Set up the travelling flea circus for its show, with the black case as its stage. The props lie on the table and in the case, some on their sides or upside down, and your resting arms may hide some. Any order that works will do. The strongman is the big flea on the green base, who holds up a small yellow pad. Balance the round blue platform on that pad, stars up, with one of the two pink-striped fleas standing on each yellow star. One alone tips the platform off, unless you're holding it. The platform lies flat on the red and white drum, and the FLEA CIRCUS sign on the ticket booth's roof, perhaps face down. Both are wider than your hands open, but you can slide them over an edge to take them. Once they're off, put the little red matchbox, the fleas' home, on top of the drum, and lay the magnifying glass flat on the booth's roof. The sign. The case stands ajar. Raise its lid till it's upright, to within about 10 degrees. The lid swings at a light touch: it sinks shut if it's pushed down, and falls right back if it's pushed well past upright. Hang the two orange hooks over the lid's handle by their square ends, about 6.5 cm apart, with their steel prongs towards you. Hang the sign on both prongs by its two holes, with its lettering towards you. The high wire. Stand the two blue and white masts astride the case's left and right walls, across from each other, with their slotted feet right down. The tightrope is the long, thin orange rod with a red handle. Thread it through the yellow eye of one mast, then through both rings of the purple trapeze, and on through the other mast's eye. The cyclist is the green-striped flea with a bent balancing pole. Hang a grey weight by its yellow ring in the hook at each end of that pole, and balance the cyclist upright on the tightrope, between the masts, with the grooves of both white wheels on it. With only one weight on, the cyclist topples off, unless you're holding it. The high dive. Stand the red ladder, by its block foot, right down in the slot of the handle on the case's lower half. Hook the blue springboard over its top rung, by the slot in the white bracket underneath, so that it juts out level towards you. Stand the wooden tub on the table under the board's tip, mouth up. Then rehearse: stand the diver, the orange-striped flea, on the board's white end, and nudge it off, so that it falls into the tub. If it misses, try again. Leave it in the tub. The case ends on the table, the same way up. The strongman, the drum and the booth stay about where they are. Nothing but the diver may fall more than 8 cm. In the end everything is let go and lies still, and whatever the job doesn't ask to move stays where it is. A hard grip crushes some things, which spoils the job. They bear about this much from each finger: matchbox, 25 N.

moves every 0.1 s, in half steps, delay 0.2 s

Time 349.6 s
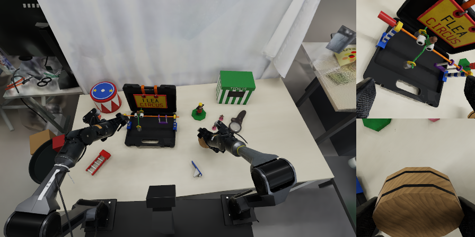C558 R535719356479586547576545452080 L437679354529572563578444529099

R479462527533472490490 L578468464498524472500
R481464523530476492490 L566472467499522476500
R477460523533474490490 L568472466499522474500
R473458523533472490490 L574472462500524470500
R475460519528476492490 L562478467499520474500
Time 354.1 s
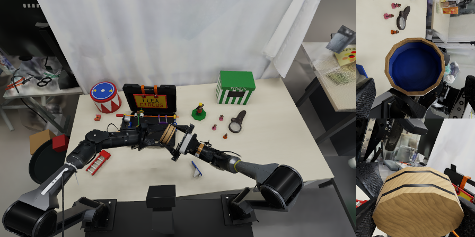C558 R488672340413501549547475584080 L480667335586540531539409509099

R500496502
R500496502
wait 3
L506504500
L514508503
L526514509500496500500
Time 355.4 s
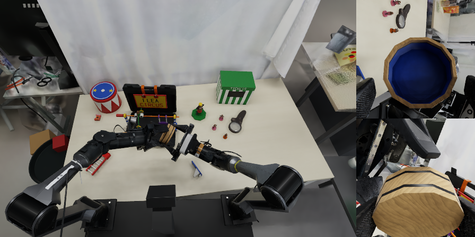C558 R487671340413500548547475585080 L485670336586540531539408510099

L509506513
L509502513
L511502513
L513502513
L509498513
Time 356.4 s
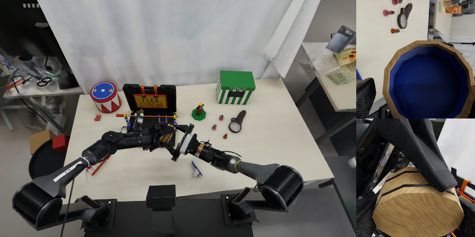C558 R487671340413500548547475585080 L490674337586541531539409511099

L499490510
L499490510504496500471
L499490510504496500471
L498494508502498500485
L498498506500498500491
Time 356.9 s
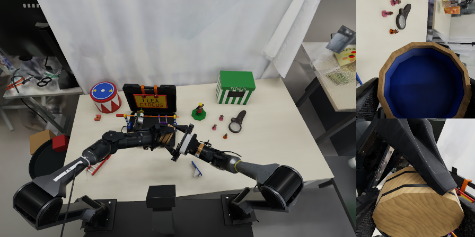C558 R487672339412500548547474585080 L491673338586540531539408510083

L498498504500498500491
L498498504500498500491
hold
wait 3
R500498500502500500514
hold
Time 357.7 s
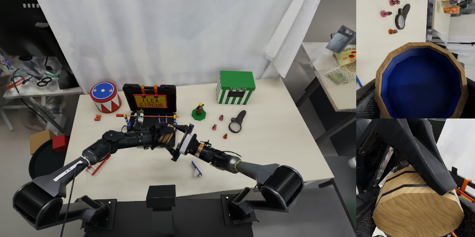C558 R487672339412501548547474585080 L491672338586540531539408510080

hold
R500504502500500498492 L502500496
R502506502498500498491 L502500494
R500504502498500498495 L502500494
R500506500 L502500496
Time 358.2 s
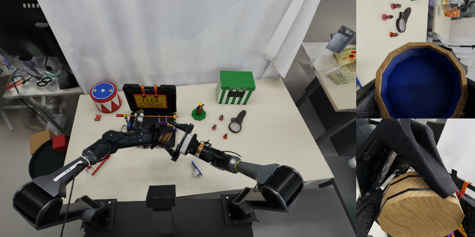C558 R487671339412499548547474585087 L490673339585540533539409510080

R500506500 L502500496
R500506500
R500506500498500498511
R500506500500502498511
R500504502500502498506
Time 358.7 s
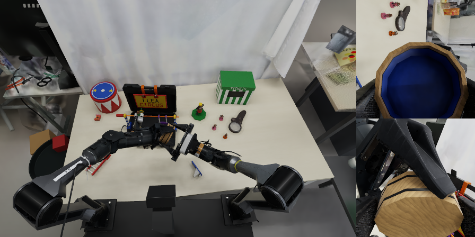C558 R487671339412499548547474585087 L491672338586540532539408510080

hold
hold
hold
hold
hold
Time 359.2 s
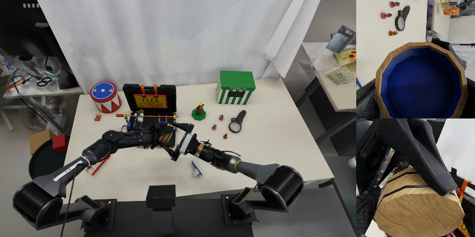C558 R487671340412500548547474585094 L491672338586540532539408510080

R502500500
hold
R506500496
R512500495
R517502491
R519506487
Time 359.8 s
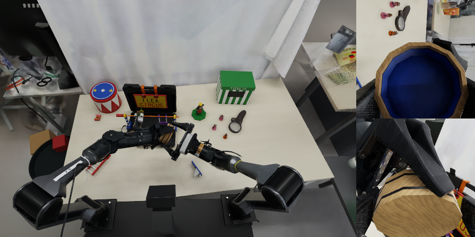C558 R488671340413499549547474584094 L491672338586540532539408510080

R523508485
R527506483
R541506476 L498516502502498506490
R554508469496498500500 L496532504503498512490
R557518477490498495500 L490560507505494524490
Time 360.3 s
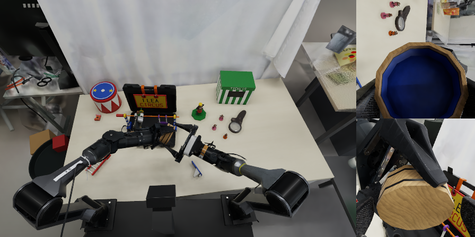C558 R492671338413500550548473584094 L491672338586540532539408510080

R555530487484498491500 L483582509508494532490
R544534492483498489500 L482584507508494532490
R542548504475498483500 L478586507510496535490
R543560514471500478500 L476586505512496537490
R539560518471500480500 L476578505512498535490
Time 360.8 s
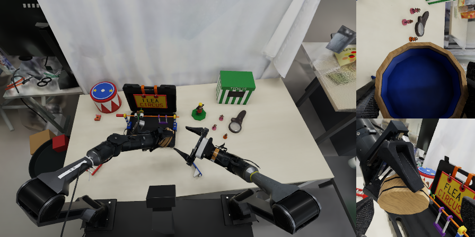C558 R503674336414507550547477585094 L488684339578551536552415509080

R539560522469500478500 L470580502514498539490
R543566528465500476500 L466582502516500541490
R537556524471502480500 L470566502514500535490
R541562524469502478500 L466566502516502537490
R545566528467502476500 L462568502518502539490
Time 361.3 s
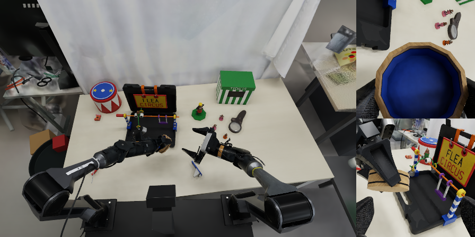C558 R511685340416528547545487588094 L483700339564566540571429503080

R537554522471502480500 L468554500514502533490
R529544516477502485500 L462552502516504535490
R525538513481502489500 L458554500520506539490
R519528511486502491500 L452560497524510545490
R512518507492502496500 L446560499525510547490
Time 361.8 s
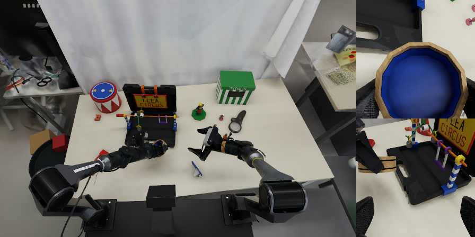C558 R518695344421546541544496590094 L477712339549575545585447495080

R508510504494502498500 L446552501528512544490
R506508502 L450542503528514542490
R506508502 L456530504528516542490
R506508502 L460522506528516538490
R504506502 L472514506523512527490
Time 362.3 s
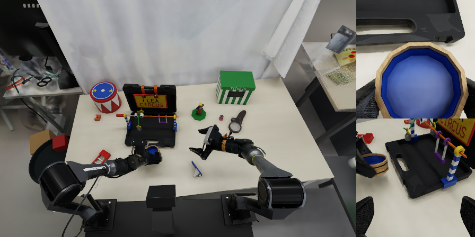C558 R519697345422549539545499590094 L467724337529580552596478481080

R502504502 L478514507517508519490
L486512507515508515490
L488512505513506513490
L494506506510504509490
L498506506508502504490
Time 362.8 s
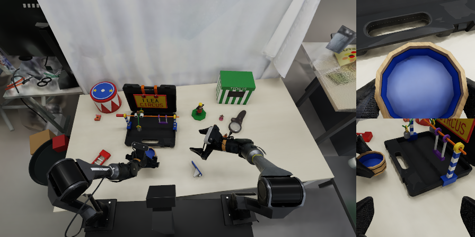C558 R520697345423550539545500589094 L462729337520579558596497472080

L498508506508500502490
L500510504506500500490
L500508504506502500490
L500504504506502500490
L500500506506502500490
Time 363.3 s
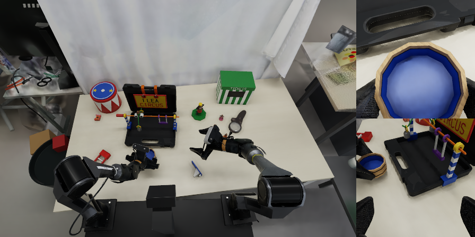C558 R520697345423550539545500589094 L461732337518579559596500471080

L500498506506500498490
L500496506506500498490
L498494506506500500490
L498494506506500500490
L498494506506500500490
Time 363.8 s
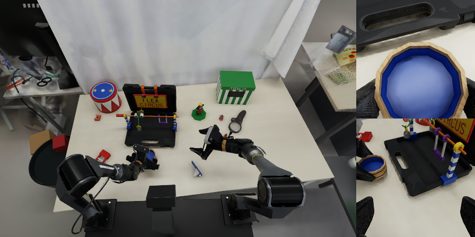C558 R520697345423550539545500589094 L461733337518579559596500471080

L498496504
hold
hold
hold
hold
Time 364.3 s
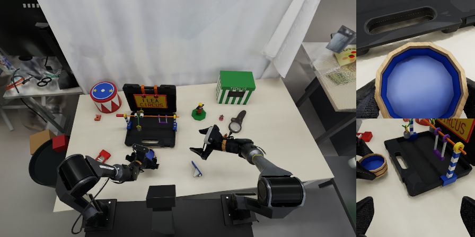C558 R520697345423550539545500589094 L461732338518577561596501471080

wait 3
L500506500
L500512500496500498490
L500520498
L500524498
L496522500
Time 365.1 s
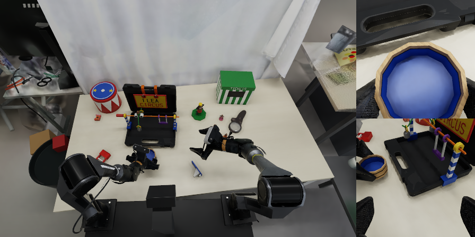C558 R520697345423550539545500589094 L462733338519577560595500470080

L496518502
L498510504
L498504504
L498500504498498498514
L496500504
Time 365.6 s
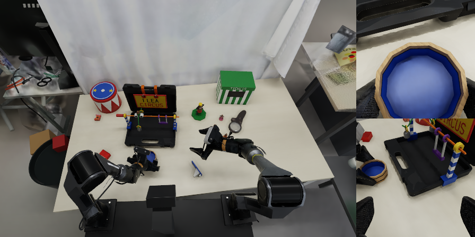C558 R520697345423550539545500589094 L462737337519578559595499470080

L496500502498498500496
L496500502498498500490
hold
hold
hold
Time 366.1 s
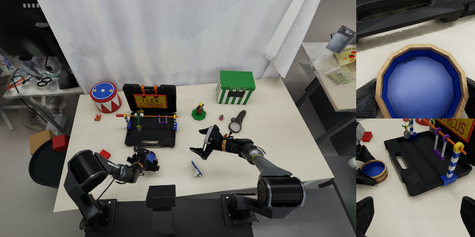C558 R520697345423550539545500589094 L461737337520578559595499470082

hold
L502498500500500500510
L502496502502500500510
L502496502502500500505
L504496502
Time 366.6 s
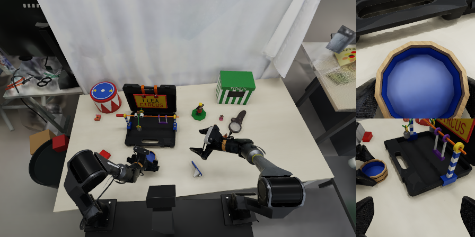C558 R520697345423550539545500589094 L461738337519579558596499470089

L504496502
L504496502
L504496500
L504494498
L499482488
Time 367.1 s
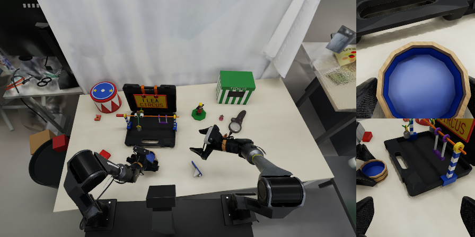C558 R520697345423550539545500589094 L461738337519579559596499471091

L495472478
L490466467
L482470459
L484484465494500504500
L487496473494502504500
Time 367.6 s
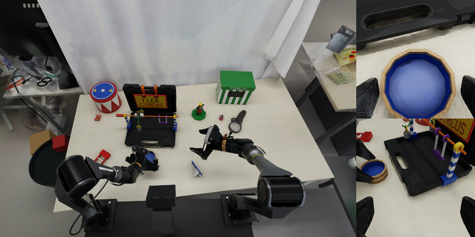C558 R520697345423550539545500589094 L461731335520577561596498471091

L491504481496502504500
L493508486
L493510488
L493510490
L492508492
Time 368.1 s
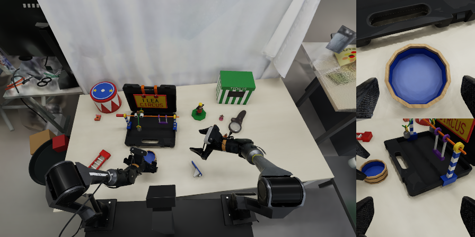C558 R520697345423550539545500589094 L460728333520577560596498471091

L494506494
L498504496
L500502496
L500502498
hold
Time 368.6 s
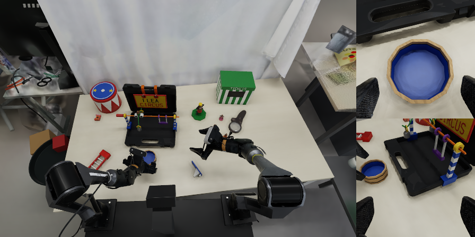C558 R520697345423550539545500589094 L459729332519578560596499471091

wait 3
L498490500
L498480500
L494464500498496496500
L492452504496492492500
L484456503495482482491
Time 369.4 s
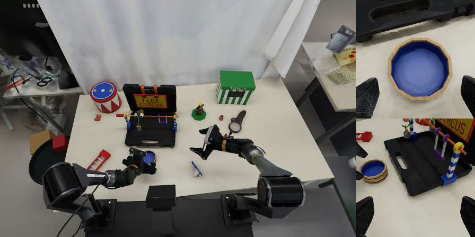C558 R520697345423550539545500589094 L459728331519579559595499470091

L476466507493474476491
L468476504492468470487
L462486502490466467491
L458490498488462465490
L460492498490462465494
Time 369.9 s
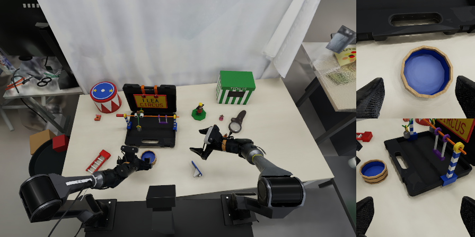C558 R520697345423550539545500589094 L454721331521578559598485485077

L462490500490464467500
L462492500490462467500
L462492500492462470500
L462492500492462470500
L460492502492462470500
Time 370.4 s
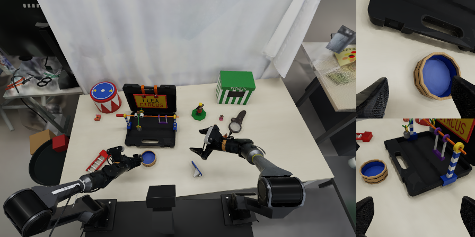C558 R520697345423550539545500589094 L446719331523578559592462514070

L462494500492462470500
L462496500492460470500
L460498500492460470500
L460498500492460470500
L460498500492460472500
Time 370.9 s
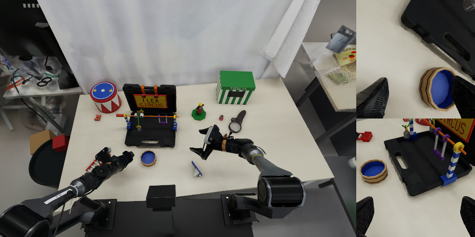C558 R520697345423550539545500589094 L437718330522577560574447542070

L462500498492460472500
L462500498492460472500
L464498500492460472500
L464498500490458471500
L464500498490458471500
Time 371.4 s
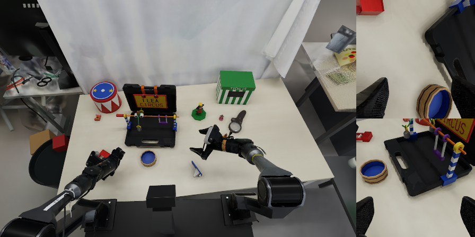C558 R520697345423550539545500589094 L428718330518577561547439564070

L464500498489458473500
L464498502489460473500
L462498502489460473500
L462496504489460473500
L462498506489460473500
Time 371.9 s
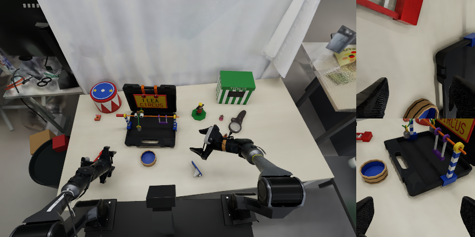C558 R520697345423550539545500589094 L421719329514579560511439578070

L464500506487460473500
L464500506487462473500
L462502504485462473500
L462504504485462473500
L462504502484462471500
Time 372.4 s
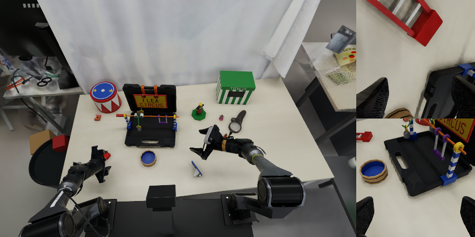C558 R520697345423550539545500589094 L413719329512581558477446581070

L462504502484462471500
L464506502484462469500
L464506502484464469500
L462506502484464469500
L462506502484464469500
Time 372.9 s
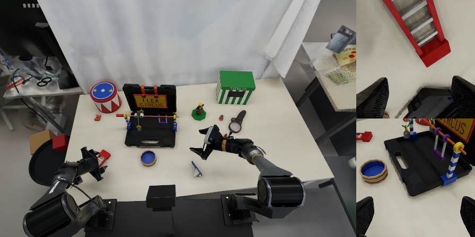C558 R520697345423550539545500589094 L406721329514585551446464576070

L474506503489476479500
L476506501489480479500
L476506501489480481500
L474504501489480479500
L480502501493484486500
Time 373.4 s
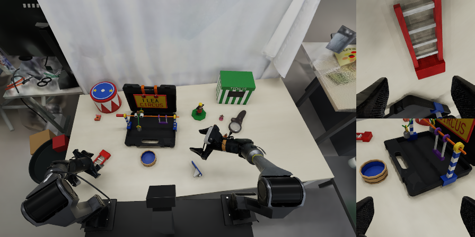C558 R520697345423550539545500589094 L400722328519586546426481565070

L482502501493488488500
L482504501493486488500
L480504503491486485500
L484504501493488486500
L486502501495490490500
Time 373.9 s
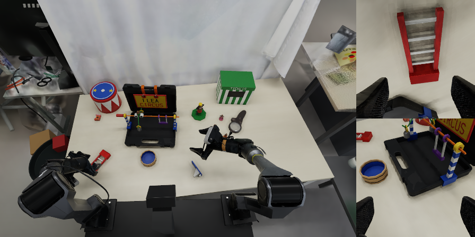C558 R520697345423550539545500589094 L397723328522587544418492557070

L490502501494494492500
L492502502496496496500
L494500502
L494500502
L494500502
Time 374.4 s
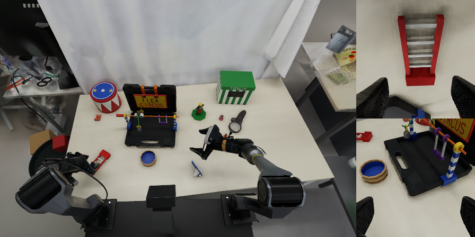C558 R520697345423550539545500589094 L395724328525587542415498553070

L494500502
L496500502
hold
hold
hold
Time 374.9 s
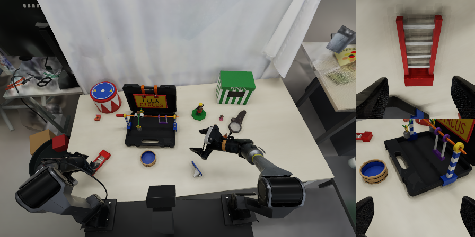C558 R520697345423550539545500589094 L394724329525587542415499552070

hold
L502508502
L504516506
L507534512502500498500
L507544516
L509538513
L509534511
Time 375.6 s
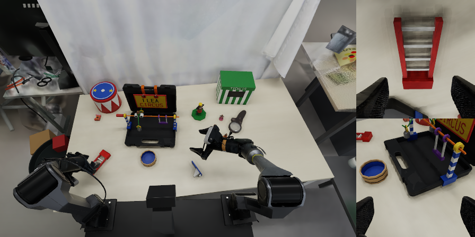C558 R520697345423550539545500589094 L394727330526587542414501552070

L510530509
L510528507
L510526505
L510522505
L510522503
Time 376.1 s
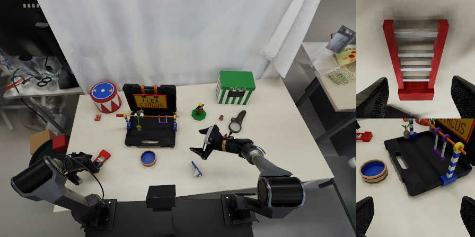C558 R520697345423550539545500589094 L395732333526586543414500551070

L510520501
L510518501
L510516501
L508512496
L506510494
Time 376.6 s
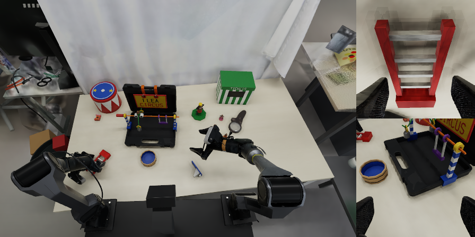C558 R520697345423550539545500589094 L396736334526586544414500551070

L506508492
L506508492
L506506492498502500469
L506506492498502500469
L504504494498500500483
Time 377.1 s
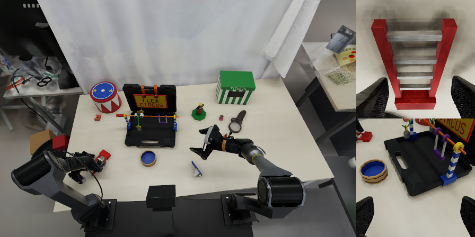C558 R520697345423550539545500589094 L397736335526586544414500551063

L504504496498500500490
L504504496498500500490
L502504496498500500490
L502504496
L502504494
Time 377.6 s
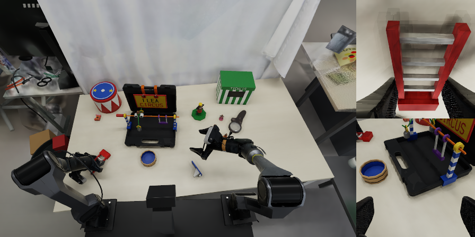C558 R520697345423550539545500589094 L397736335526586544414500551049

L502504494
L502504496
L502502496
L502502496
L502504494
L502504496
L502492496
L500482498
L502460496500502502490
L504440498
L514432499506512508490
L524432499507520514490
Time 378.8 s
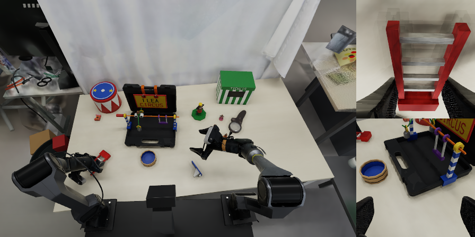C558 R520697345423550539545500589094 L397734333525587541414500552049

L534440498509530523490
L540446492511534527490
L545452488510536529490
L543456486510536531490
L539456488510534533490
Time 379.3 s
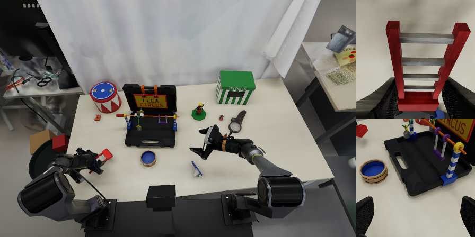C558 R520697345423550539545500589094 L404724331521589540426487567049

L539454490510534533490
L536452492512532533490
L536452492512532533490
L538454492512534531490
L538454492512534531490
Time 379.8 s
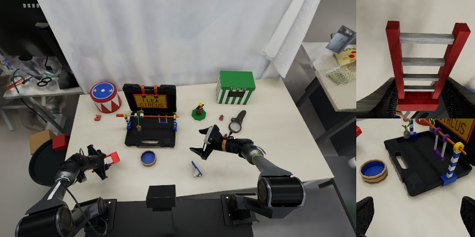C558 R520697345423550539545500589094 L415717326513591539453471583049

L542458502515536525490
L545458516519536519490
L550460539523538511490
L557462553528540503490
L561462565532542502490
